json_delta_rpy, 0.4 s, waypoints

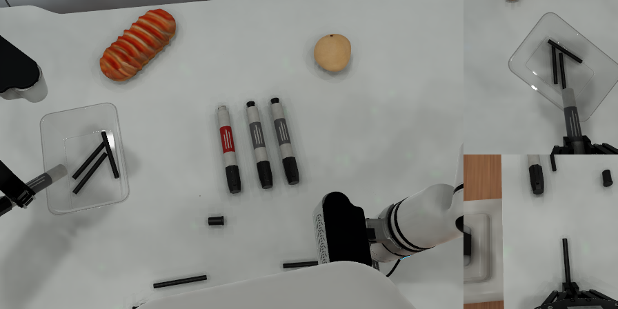R 215 -137 11, 1 26 -96, 100 -5 0, 6. L 332 276 115, -3 2 -100, -70 -72 0, 19. Camera 97 22 774, 36 -4 -93, -11 -99 0

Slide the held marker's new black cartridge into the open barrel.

{"right": {"position": {"x": 9.5, "y": 8.7, "z": 24.8}, "rotation": {"roll": 0.0, "pitch": 0.0, "yaw": -0.1}, "grip": 0.00}, "left": {"position": {"x": -18.9, "y": -31.3, "z": -6.2}, "rotation": {"roll": -10.0, "pitch": -8.1, "yaw": -8.3}, "grip": 0.00}}
